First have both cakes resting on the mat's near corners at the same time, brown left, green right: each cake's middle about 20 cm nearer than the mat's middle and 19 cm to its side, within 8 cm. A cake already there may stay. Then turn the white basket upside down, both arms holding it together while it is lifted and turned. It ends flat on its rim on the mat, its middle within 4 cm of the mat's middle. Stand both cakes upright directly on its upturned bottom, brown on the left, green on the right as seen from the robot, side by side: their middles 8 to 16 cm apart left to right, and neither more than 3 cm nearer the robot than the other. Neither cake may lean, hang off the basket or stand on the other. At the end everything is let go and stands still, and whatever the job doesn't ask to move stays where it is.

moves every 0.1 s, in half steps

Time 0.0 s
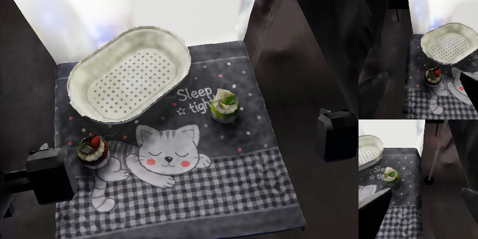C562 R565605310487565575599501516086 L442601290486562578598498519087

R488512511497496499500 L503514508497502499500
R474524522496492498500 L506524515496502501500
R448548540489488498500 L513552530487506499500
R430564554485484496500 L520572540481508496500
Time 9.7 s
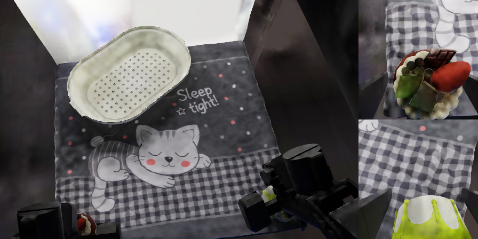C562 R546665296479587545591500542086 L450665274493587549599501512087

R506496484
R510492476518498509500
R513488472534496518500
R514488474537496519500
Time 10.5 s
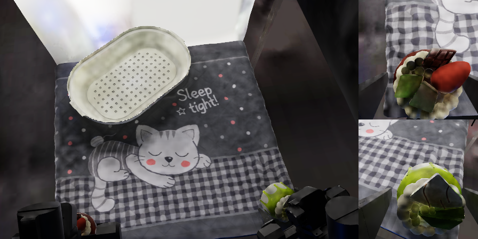C562 R550662288466566567589500546085 L450665274493587549599501512087

R501498497503500501495
R498498501500500500495
R501500502500500500495
R501500502500500500495
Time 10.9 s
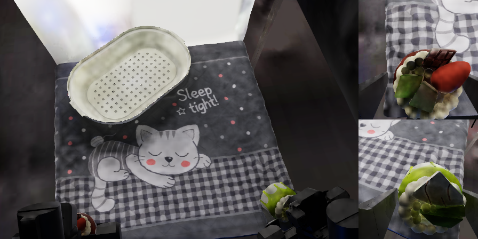C562 R550662288465566567589500546072 L450665274493587549599501512087

R500500500500500500495
R502502499500500500495
R500500500500500500495
R500500500500500500495
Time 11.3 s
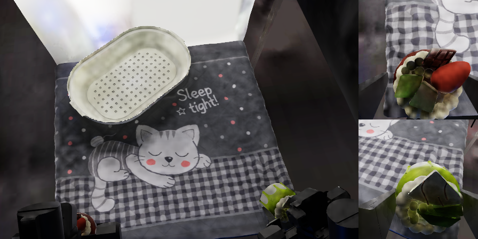C562 R550662288465566567589500546064 L450665274493587549599501512087

R498498501500500500495
R500500500500500500495
R500500500500500500495
R500500500500500500495
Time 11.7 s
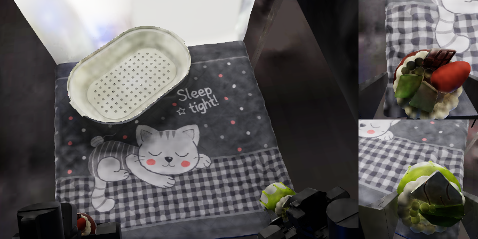C562 R550662288465566567589500546056 L450665274493587549599501512087

R500500500500500500495
R498498501500500500495
R500500500500500500495
R500498500500500500507
hold
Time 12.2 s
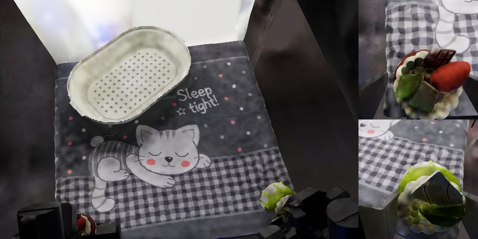C562 R550662288465566567589500546055 L450665274493587549599501512087

hold
hold
R500496500493500497500
R499490503487500495500
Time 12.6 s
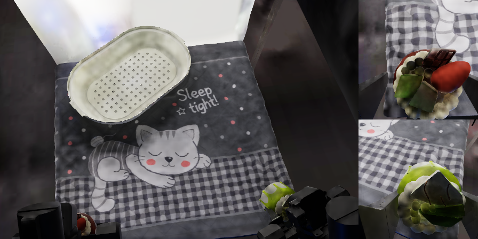C562 R550661288466568565589500546055 L450665274493587549599501512087

R497488507467500484500
R495490511450500476500
R493494512438500469500
R495504511436500466500
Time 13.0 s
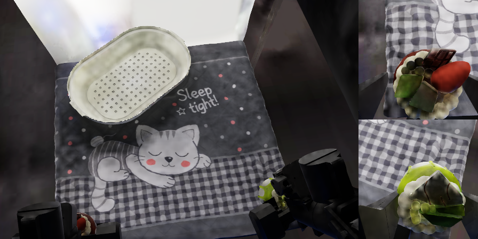C562 R549660290480591537589501546055 L450665274493587549599501512087

R496510508440500468500
R498516504445500472500
R498522501460500481500
R498524501475498485500
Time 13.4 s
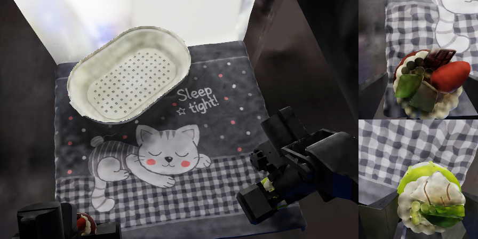C562 R548663291497600505589501546055 L450665274493587549599501512087

R501522502488500493500
R498516501
R500510500500500500514
hold
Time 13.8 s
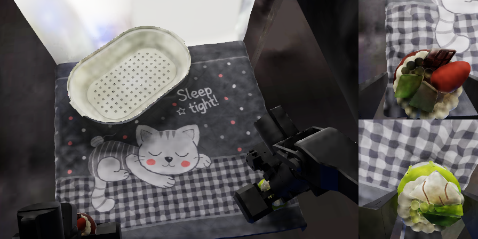C562 R548665291499600502589500546066 L450665274493587549599501512087

R501502497500500500506
R499500498
R502500499499500498521
R500500500500500500521
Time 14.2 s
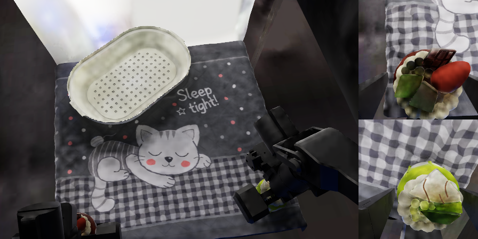C562 R548665291499600502589500546083 L450665274493587549599501512087

R500500500500500500509
hold
hold
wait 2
R500484500 L499470496
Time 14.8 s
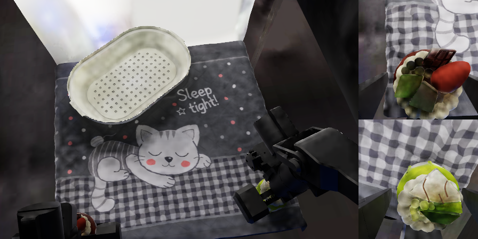C562 R548665291499600502589500546086 L450664275493587549599501512087

R500468500 L502442492
R499444506501510502500 L505398489502486492500
R497428514503520505500 L507372488503472483500
R494432523505548511495 L521374520504454471494
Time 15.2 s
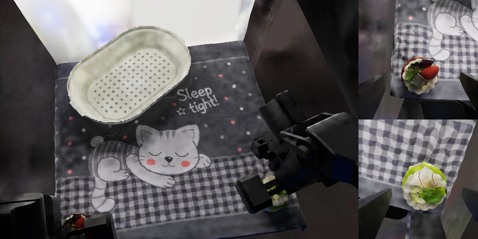C562 R548654293498600504593501536085 L451644274494587549597493524084

R495448528508570516495 L534390550506446462494
R492462532507582522493 L545422581507438457495
R494466533507582524500 L548450596506434455500
R494472533505582525492 L551474601505432453493
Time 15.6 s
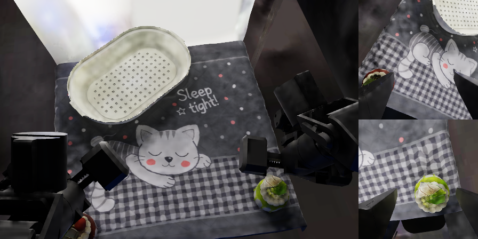C562 R546646300489599513597513482073 L460630291496586550571467562073

R495474532504584527500 L550482599506428452500
R492474534503582529492 L550490599508426451492
R490476536500582532500 L548494600507426449500
R491478537499580534492 L550510599505426451493
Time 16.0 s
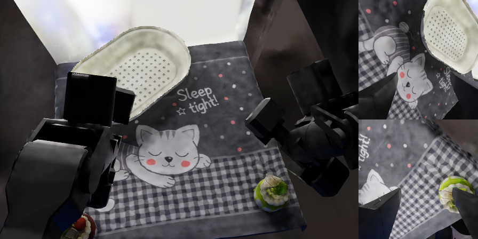C562 R545642307481595524568530433063 L470629311496585552518449584064

R494478538497578536500 L549520597506426452500
R494480538496574537493 L548540596506428452494
R491480540496570537500 L547550594507432454500
R493482536496556529495 L541558586506442462495
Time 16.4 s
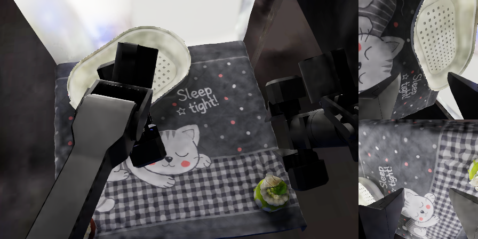C562 R543638315474590534517539410055 L479638330495584554461449576057

R494482533495544525500 L538558578505452468500
R494488523495528518500 L529544557504468478500
R496490519499520513500 L521534541503480486500
R497496509499510506500 L510514522501492494500
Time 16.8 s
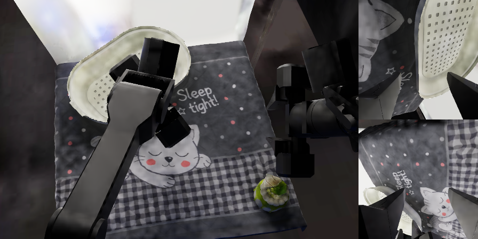C562 R542635320471588538495538408053 L484647340494583555440453565056

L503502508
hold
hold
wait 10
L496520508
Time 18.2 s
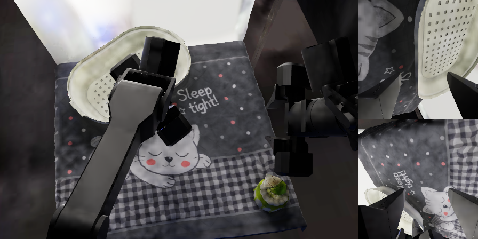C562 R542635320471588538494538408053 L484648341494583555439453564056

L494540516
L491566526502500499491
L487582531502500499491
L494564526
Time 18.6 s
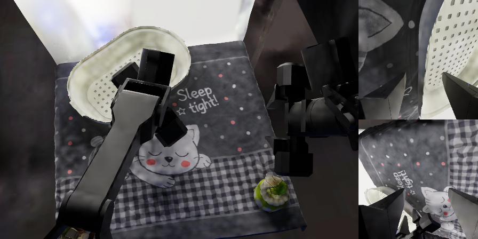C562 R542635320471588538494538408053 L482660345494583556438453563046

L494544516
L499518506500502500460
L501504502500500500460
L498500501500500500475
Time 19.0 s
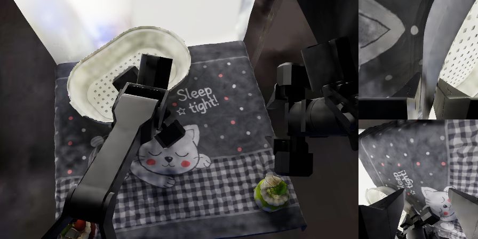C562 R542635320471588538494538408053 L482664347494583556439453564007

hold
hold
hold
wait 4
L505498482499504498500
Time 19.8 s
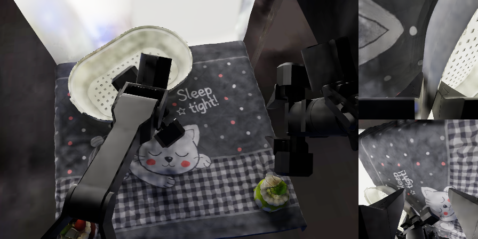C562 R542635320471588538494538408053 L481664346494583556439453564004

L508498468496508498500
L512496443495514496500
L516498424495520496500
L521498406496524498500
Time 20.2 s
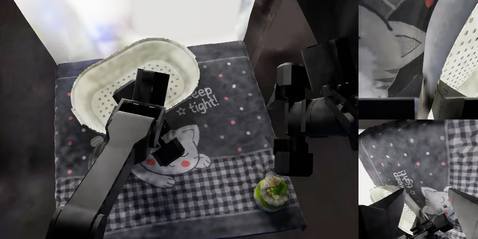C562 R542635320471588538494538408053 L484664334502585553445457572004

L522498401500526500500
L520504394500526500500
L520502397501526502500
L520502397500526500500
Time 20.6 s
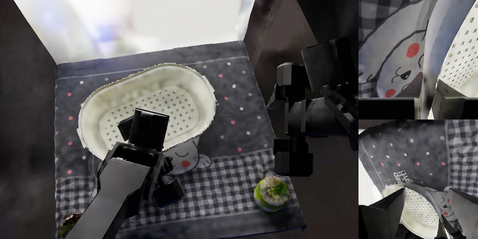C562 R542635320471588538494538408053 L488663313512585551459457581004

L523500395500528500500
L521502396500528500500
L520502397501528502500
L518502413504524502500
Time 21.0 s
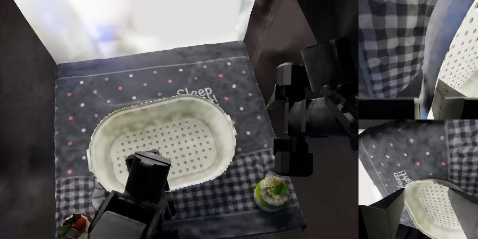C562 R542635320471588538494538408053 L493663292522585548475457587004

L516504427507520503500
L511504449507514500500
L509504463506512501500
L504502481503506501540
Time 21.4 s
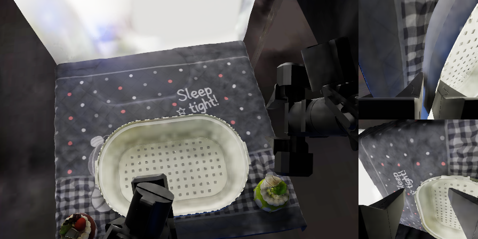C562 R542635320471588538494538408053 L495664283526583549485454587010

L501500494503502501540
L498500501500498500540
L498498501500498500521
L498498501500500500507
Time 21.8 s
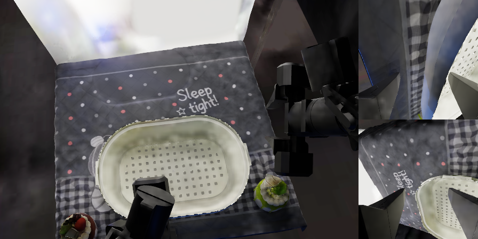C562 R542635320471588538494538408053 L495664282526583549485453587059

hold
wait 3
L499482496
L498466489
R500502500 L495432482500504500500
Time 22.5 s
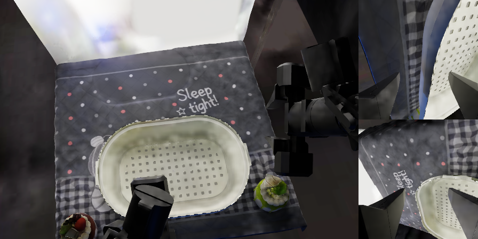C562 R542635320471588538494538408053 L494659281526583549485453587059

L490408475500508500500
L494424487501526502500
L494450502501542504500
L498484511501536502496
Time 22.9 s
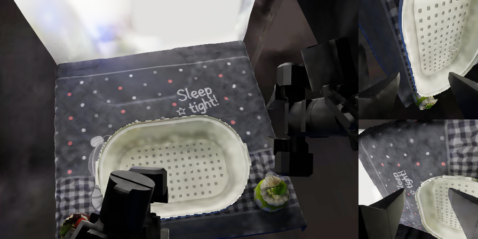C562 R542635320471588538494538408053 L493646280535583543503453588059

L498506516500522500500
L501512509500508500500
L499506503
hold
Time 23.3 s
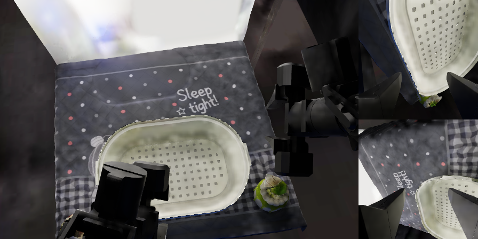C562 R542636320471588538494538408053 L494647281538583541509453588055

hold
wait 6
L504512499
L509526496
L514546503499500498494
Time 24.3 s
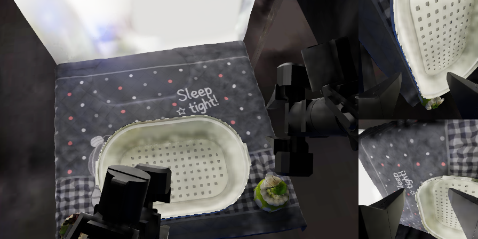C562 R542636320471588538494538408053 L495650281538583541508453588053

L516564509499500498494
L516564513500498500494
L511554517
L507536514500496500500
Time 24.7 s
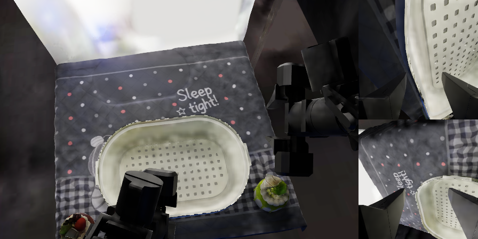C562 R542636320471588538494538408053 L497662283537583541507453588044

L502524511
L501512504500500500462
L498506501500500500461
L500502500500500500476
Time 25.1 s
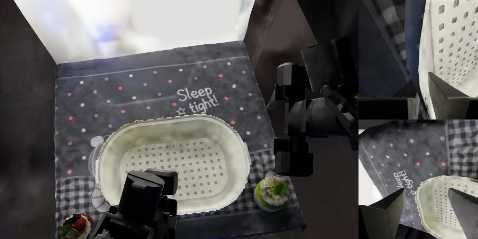C562 R542636320471588538494538408053 L497664284537583542506453588007

hold
hold
hold
hold
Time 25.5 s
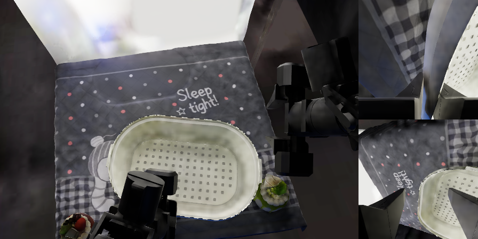C562 R542636320471588538494538408053 L497665284537583542506453588004

hold
hold
L503494498496494501500
L505490497490488500500
L511492495492474498500
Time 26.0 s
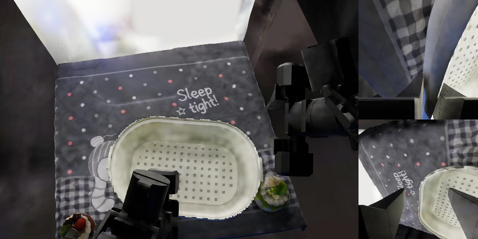C562 R542636320471588538494538408053 L498664283534585540501457590004

L514494493496462498500
L513500494504470499500
L504506499509482499500
L500504500507492500540
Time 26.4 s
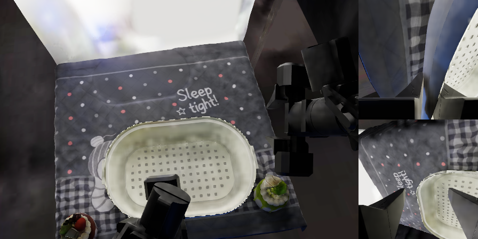C562 R542636320471588538494538408053 L500664283527584548486454588011

L501498502503496501540
L500500500500500500540
L500500500500500500521
L498500501500500500507
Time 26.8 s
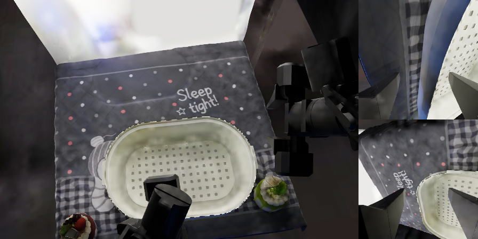C562 R542636320471588538494538408053 L500664283526583549485453587059

hold
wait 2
R493502504 L498478494
R485506506500496500500 L497456488
R469512511496494501500 L492416481498502501500
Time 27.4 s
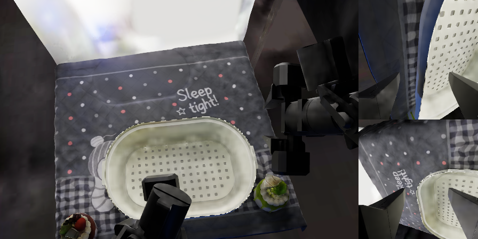C562 R540637321471588537496537407053 L499657282526583549485453587059

R458516516491492501500 L489388476497504502500
R445520523487490502500 L475400527489502502500
R436528524482488502500 L459432576481498503500
R433528526482488502500 L454472611475500502496
